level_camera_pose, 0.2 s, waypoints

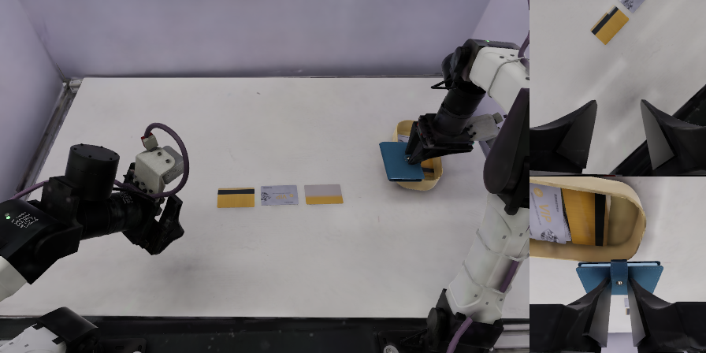R 328 610 508, -1 100 -2, -1 -2 -100, 19. L -169 553 315, 51 66 55, 73 0 -68, 60. Camera 705, 0 80 59, 100 0 0
R582653377499600498499498400019 L458638329551566555573500432060

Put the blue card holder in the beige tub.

R593652386499600498483498402006 L458638329551566555574500432060
